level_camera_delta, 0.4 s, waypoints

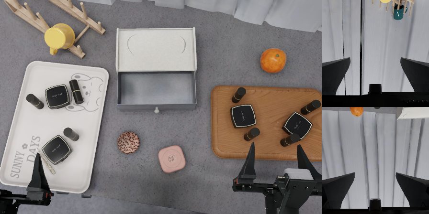R 229 595 93, 5 10 99, -100 -1 6, 89. L -282 597 76, 6 13 99, -100 5 5, 90. Camera 890, 0 96 29, 100 0 0

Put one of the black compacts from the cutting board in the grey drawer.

R518512511487506505500
